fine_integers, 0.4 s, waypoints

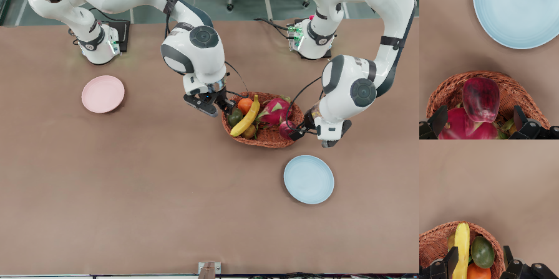R 439 51 212, 7 12 -99, -54 -83 -13, 61. L 487 350 150, -15 -15 -98, 72 -69 0, 85. Camera 862 33 1045, -35 -2 -94, 1 100 -2
43945,5136,21240,-28879,8514,-505,6075,48706,34952,14951,28031,11970,-2980,8520

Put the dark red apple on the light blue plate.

44483,13811,15944,-28368,9575,-617,5994,48547,35142,15191,28024,11986,-2935,8520
